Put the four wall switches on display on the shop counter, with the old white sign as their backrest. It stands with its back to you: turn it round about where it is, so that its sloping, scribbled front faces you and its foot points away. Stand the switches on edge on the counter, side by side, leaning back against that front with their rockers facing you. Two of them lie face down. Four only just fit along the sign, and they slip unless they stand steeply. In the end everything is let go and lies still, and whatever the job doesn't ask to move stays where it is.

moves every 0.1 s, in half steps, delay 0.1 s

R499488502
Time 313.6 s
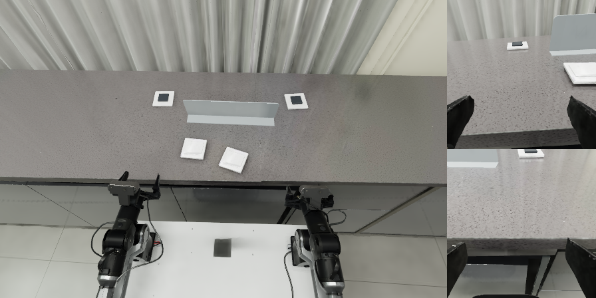C557 R565685338501540591600500499098 L431676346506519598599509492098

R499478502502498497500
R492426507507492491473
R487374513513488487473
R476320524516480477486
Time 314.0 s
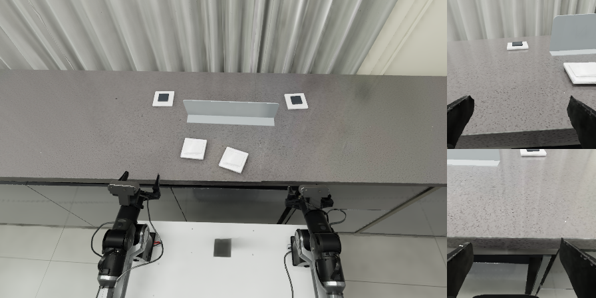C557 R564683338500541591600498501079 L431676346506519598599509492098

R467294533515474471500
R452296552508462463500
R446306567500454457500
R437350580493448457500
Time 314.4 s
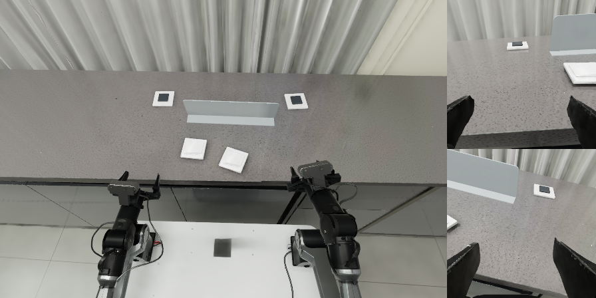C557 R558655345490539591596481519071 L431676346506519598599509492098

R449396569497456468500
R439414584494448465500
R424430608493432464500
R408440631493420464500
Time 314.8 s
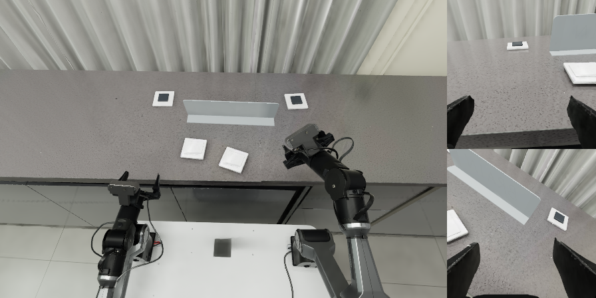C557 R549640359474551582580464547071 L431676346506519598599509492098

R399468639500408467500
R395486638505404474500
R399492624515406484500
R402490606522410494500
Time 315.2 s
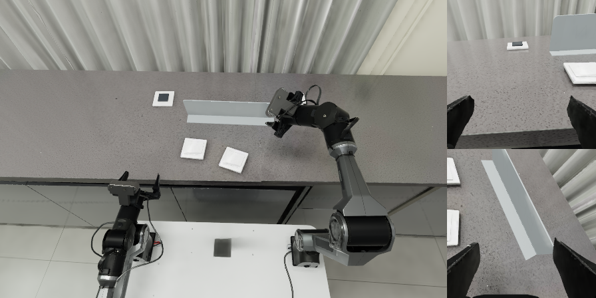C557 R535643385451564559540456580071 L431676346506519598599509492098

R417482574523428503500
R428470547521442509500
R433462524513462513500
R433460511505474514500
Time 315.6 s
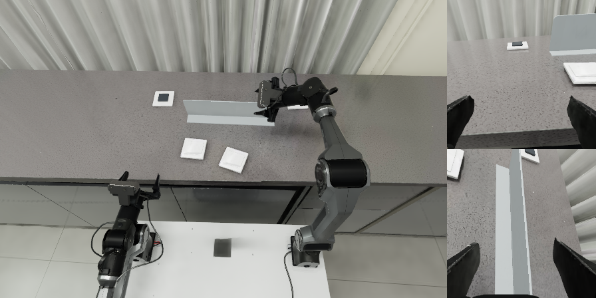C557 R525653403436564543509451587071 L431676346506519598599509492098

R432460503496484515500
R432460500493488515500
R440456496493490515500
R448452492495492514500
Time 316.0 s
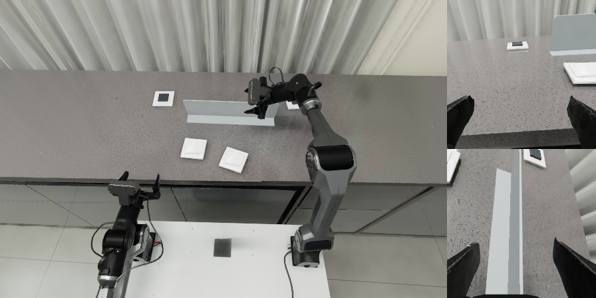C557 R517659410433565536506456590071 L431676346506519598599509492098

R462438483499492512500
R474428475504492511500
R482418468507492511500
R483416466507490511500
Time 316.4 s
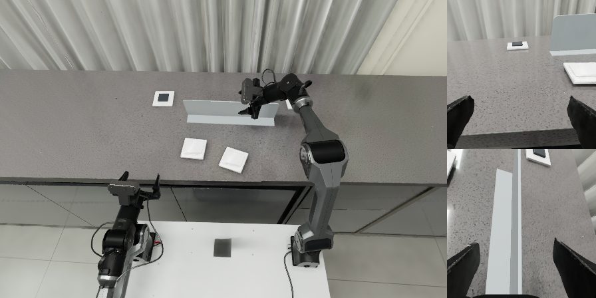C557 R513663412433566533506461592071 L431676346506519598599509492098

R483416466509490512500
R483416466509490512500
R486426469507492511500
R490444477505494509500
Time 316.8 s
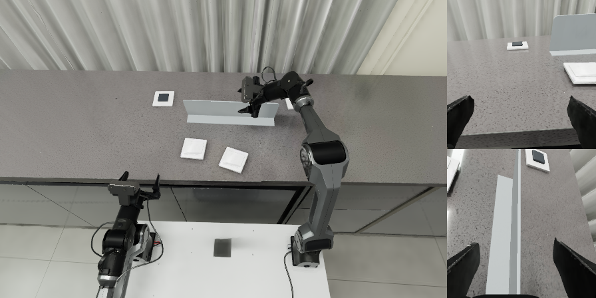C557 R512659410431565532504459591071 L431676346506519598599509492098

R494468488504498505500
R498490496
hold
hold
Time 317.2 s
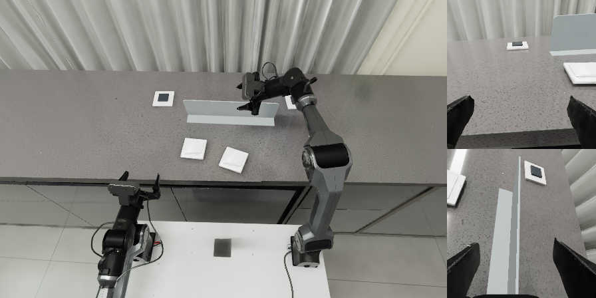C557 R511653408428562532504458590071 L431676346506519598599509492098

hold
R498508503497500500500
R495514506494500501500
R483530515489502501500
R473548522482500501500
R466560524479500501500
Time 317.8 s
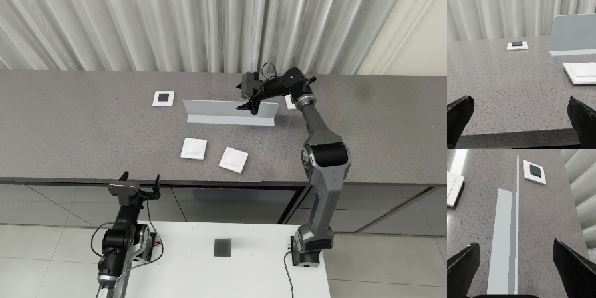C557 R510654410428562531505460592071 L431676346506519598599509492098

R463564525477500500500
R468558521480500500469
R474550518483500499469
R484534508490498497483
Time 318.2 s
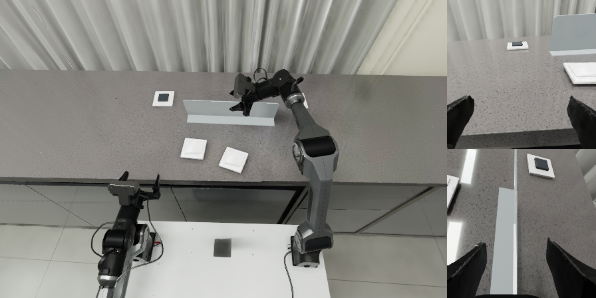C557 R504664414427564524507472596050 L431676346506519598599509492098

R493520502495498496500
R498508499
hold
R500504497500498497460
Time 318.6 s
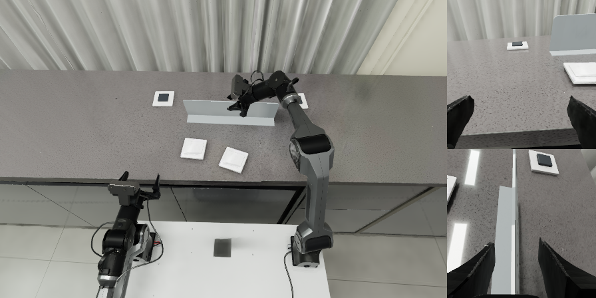C557 R502666415427565522507475597041 L431676346506519598599509492098

R500504497500498497460
R500504497500498497476
hold
hold
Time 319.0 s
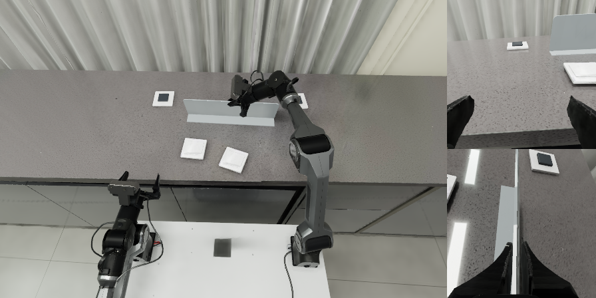C557 R502667415427565522507475597005 L431676346506519598599509492098

hold
R500494500503500500496
R500484500506500499496
R500462500511500499496
R500442500518500499496
R500440503516506499496
R501440506514514501496
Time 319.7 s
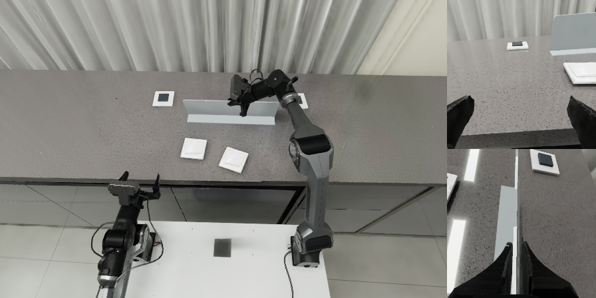C557 R502665414429566523505472596005 L431676346506519598599509492098

R501438518509536505496
R503438532508556506496
R504440544505578509496
R503440551505588509496
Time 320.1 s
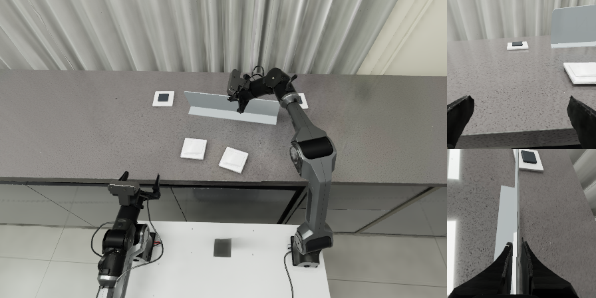C557 R503660416436568536522472593005 L431676346506519598599509492098

R505446555507592511496
R510448556511590511496
R513454558514588511496
R512454560520586510496
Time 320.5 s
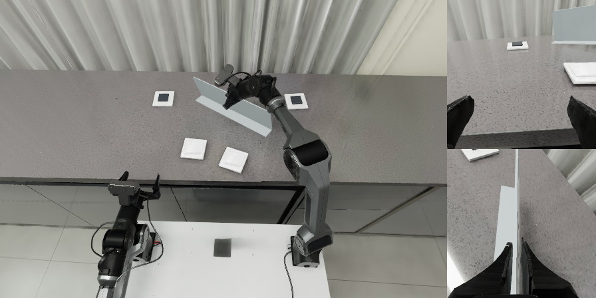C557 R501661421460572556563477574005 L431676346506519598599509492098

R511462564521584509496
R513472561521580506496
R513474551522562504496
R516476541520548500496
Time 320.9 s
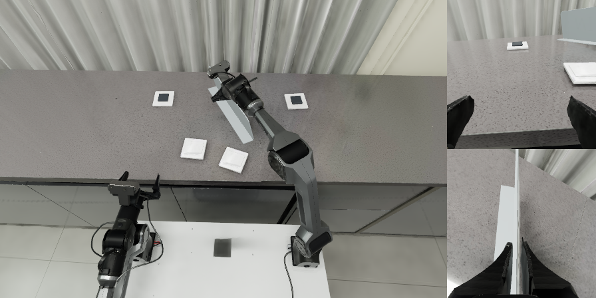C557 R501663427489572568590479538005 L431676346506519598599509492098

R518488532518528496496
R520498526518514494496
R520506523517506491496
R521514522516502489496
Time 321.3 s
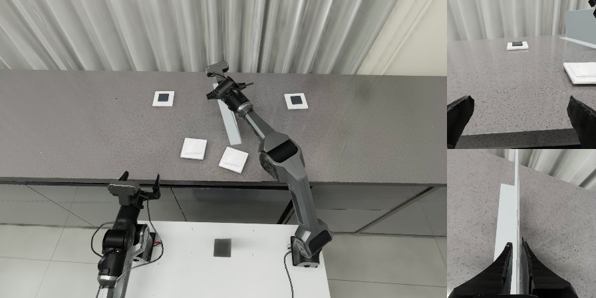C557 R500665430498570571596480522005 L431676346506519598599509492098

R521506519514500488496
R518500516511498489496
R518500516510498487496
R518500516510498487496
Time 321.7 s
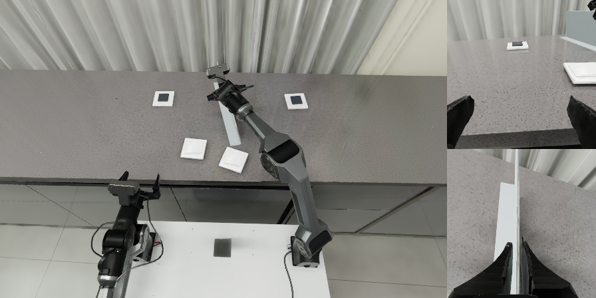C557 R500666430499569573596480520005 L431676346506519598599509492098

R518500516510498487496
R518500516510498487496
R518500516510498487496
R518500516509498489496
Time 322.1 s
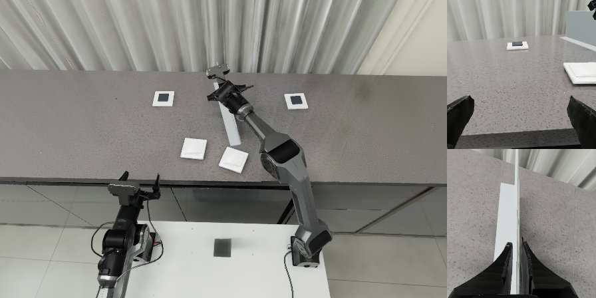C557 R500666430498568573596480520005 L431676346506519598599509492098

R516500515506500489496
R514500511503500492496
R512498507
R509498505
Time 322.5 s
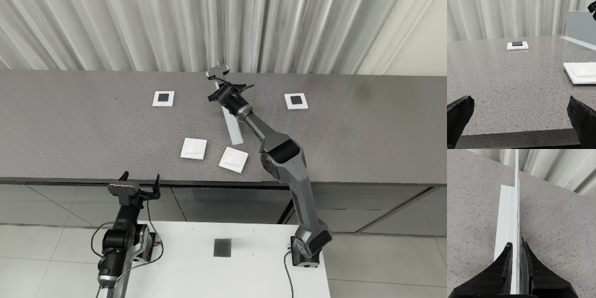C557 R501666432500566575595476521005 L431676346506519598599509492098

R505498504
hold
hold
hold
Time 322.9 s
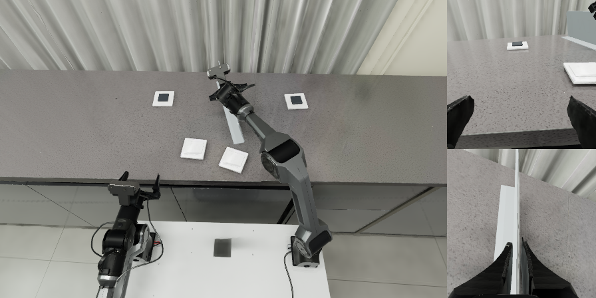C557 R502667432501566576595475520005 L431676346506519598599509492098

hold
hold
R500498497500500500540 L502488501498502499500
R500500497500500500540 L506478502495502496500
R496488492502500501535 L517430514486506489472
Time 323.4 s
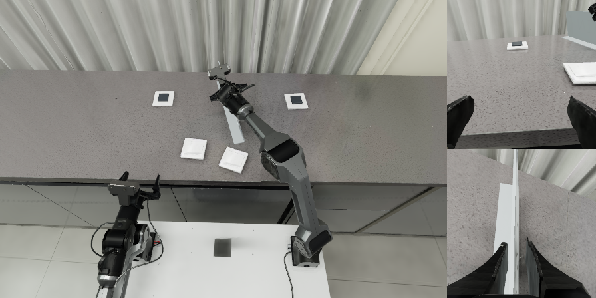C557 R503668432502567574594474520025 L431676346506520598599509492098

R488464486505498504515 L527382524479510481472
R486440466 L542346548474512475485
R481412450 L550336567471510472500
R485390445509498505500 L560346590469506471500
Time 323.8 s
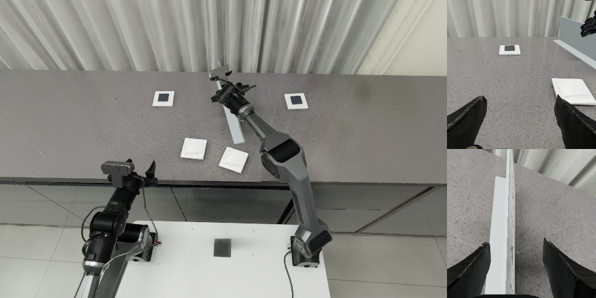C557 R505667431505568573594473519050 L435658351512531594599500487071

R486378446509496507500 L570356603468502473500
R528368461515498514500 L580378615470492474500
R565362475519500518500 L583392621472486478500
R611370472520502520500 L595418625475482480500
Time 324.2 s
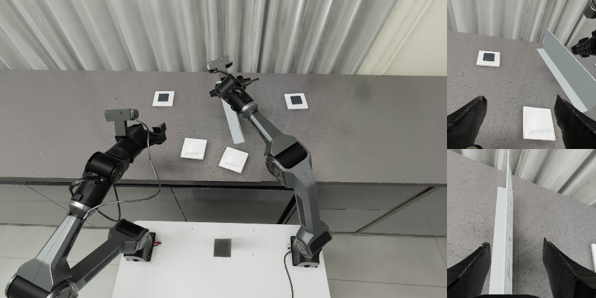C557 R506651424503566575595474518050 L448636369520546586598482488071

R637382467520504520500 L605436625478482486500
R643410449516504518500 L613462619483480486500
R643432434516506515500 L616478611484478488500
R634466416513506515500 L619502598487476490500
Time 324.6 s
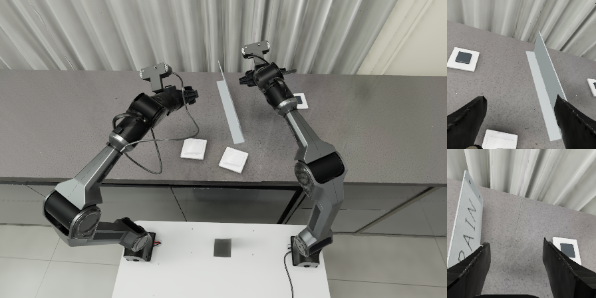C557 R532634417503561579598481510050 L470631393517559579596473500071

R628488407512508514500 L617514584491476493500
R614514396512510514500 L597516561495476494500
R603532390512512514500 L578510543499476494500
R589552386512514514500 L542496528504480498500
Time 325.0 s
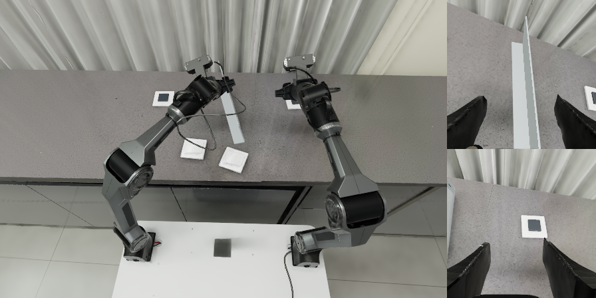C557 R558634398508560580599486501050 L495643409511567574595471513071

R579564386512516514500 L515480519508484499500
R560570397512516514500 L493472522509488502500
R548572408515518514500 L479468530510490503500
R531558438513514513500 L473466532512492504500
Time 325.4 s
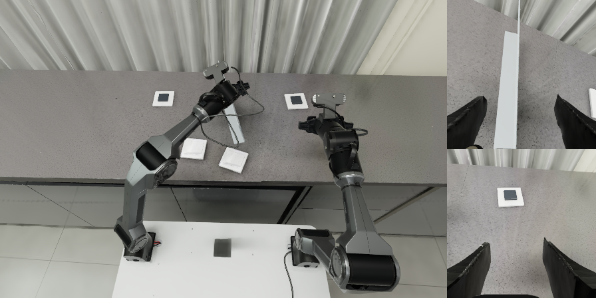C557 R574645374515558580599490489050 L504654416507569572594472518071

R521542460514512511500 L467466535511492506500
R507522491511506509500 L466452527514494505500
R500508510511502509500 L466438517515496504500
R496500522508500509500 L468424503514496501500
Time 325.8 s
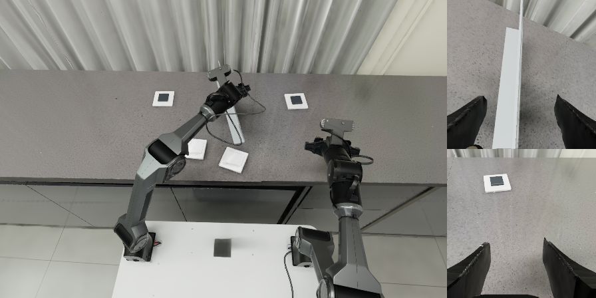C557 R579652363520556581598492481050 L505663422503571570595476520071

R495498526507498508500 L467412497516496499500
R493500528507498508500 L468406493517496498500
R493498528507498508500 L466406491517496498500
R493498528507500508500 L465408490514496498500
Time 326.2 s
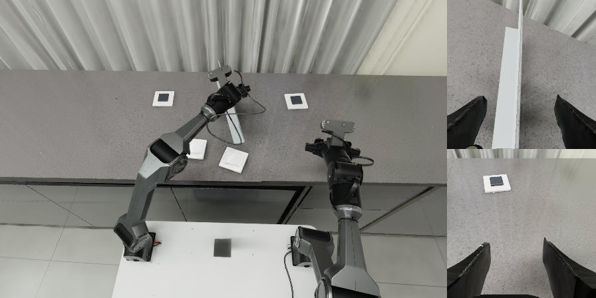C557 R579652362520555581598493481050 L505664424503571571595476520071

R494502524505500506500 L465408490514494498500
R495502516 L467416490513494500500
R497500510 L475432490511496499500
R499500504 L485456491507498498500
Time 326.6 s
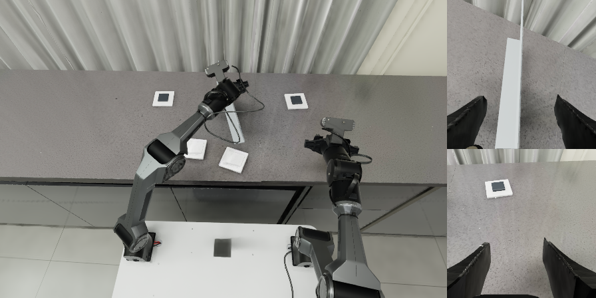C557 R578652365518553583598496481050 L502657423502567574595475520071

L494482495
hold
L501510498
L501510498
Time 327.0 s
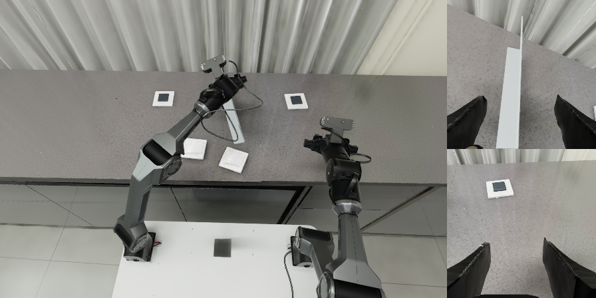C557 R578652366518553583598496481050 L501652423502565576594474520071

L502508501
L503504500
hold
hold
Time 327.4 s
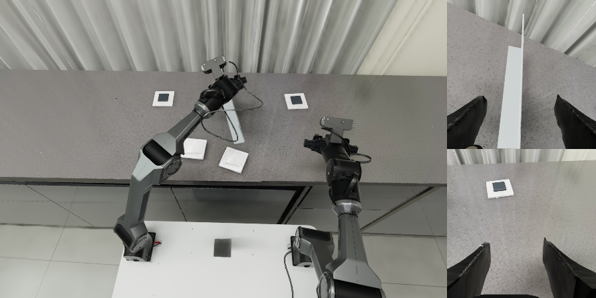C557 R578652366518553583598496481050 L501652423502566575595474520071

L504506505
L504512508
L506530522
L507544533
L508554542
L508558545
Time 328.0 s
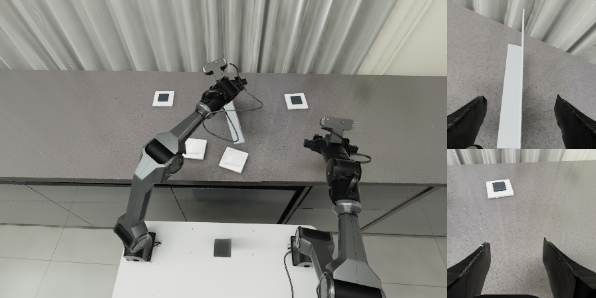C557 R578652366518553583598496481050 L501657425502566575595475520071

L509550540501500498470
L509540535501500498470
L506516525504500498483
L503498515
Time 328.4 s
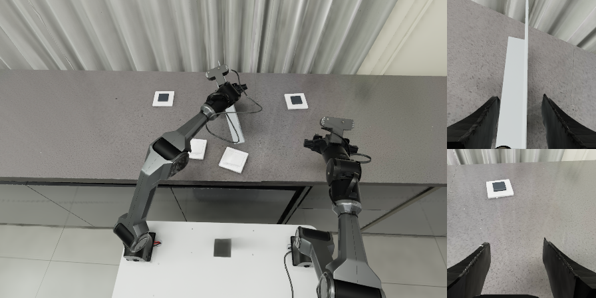C557 R578652366518553583598496481050 L502668431501568573595477521042

L503486510505500496500
L502484507504500495500
L501486506504498495460
L499488504502498497460
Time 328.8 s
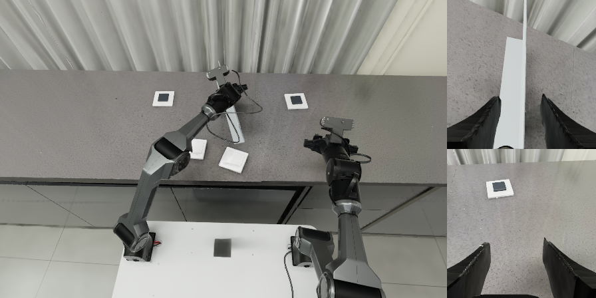C557 R578652366518553583598496481050 L503669432501567574595477520033

L500488503502498497475
L499490502502500497494
L499492502
L499492502
